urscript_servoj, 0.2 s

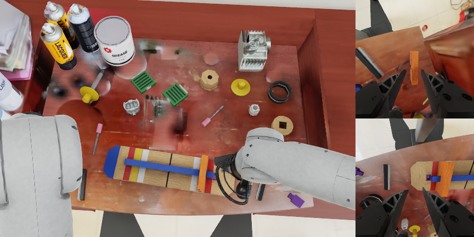R joints -129 48 118 -130 -2 -13 46, 314 -160 88, 12 4 -99, 13 99 6, 40. L joints 132 96 -63 -121 38 -3 18, 322 369 64, 9 20 -98, 39 89 22, 41. Camera 103 -12 972, 38 2 -93, 6 -100 0
servoj([-2.2517, 0.8359, 2.0585, -2.2701, -0.0298, -0.2280, 0.8059]) # right
rq_move(132) # right
servoj([2.2954, 1.6674, -1.1043, -2.1122, 0.6622, -0.0575, 0.3065]) # left
rq_move(127) # left

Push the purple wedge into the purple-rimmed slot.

servoj([-2.0786, 0.7421, 1.8551, -2.3678, -0.1115, -0.2532, 0.7036]) # right
rq_move(130) # right
rq_move(124) # left
